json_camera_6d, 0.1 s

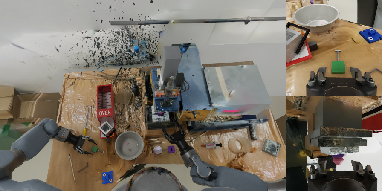R 123 133 1003, -47 -74 49, -88 41 -23, 64. L -300 323 1159, 69 52 51, -30 84 -45, 62. Camera 1187, 1 -47 -88
{"right": {"position": [0.123, 0.133, 1.003], "rotation": [0.033, 0.539, 0.842, -0.884, 0.409, -0.227], "gripper": 0.064}, "left": {"position": [-0.300, 0.323, 1.159], "rotation": [0.661, -0.159, -0.734, -0.301, 0.839, -0.453], "gripper": 0.062}}

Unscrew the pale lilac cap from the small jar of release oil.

{"right": {"position": [0.123, 0.133, 1.003], "rotation": [0.033, 0.538, 0.842, -0.884, 0.408, -0.227], "gripper": 0.065}, "left": {"position": [-0.300, 0.307, 1.128], "rotation": [0.661, -0.159, -0.733, -0.300, 0.840, -0.453], "gripper": 0.062}}
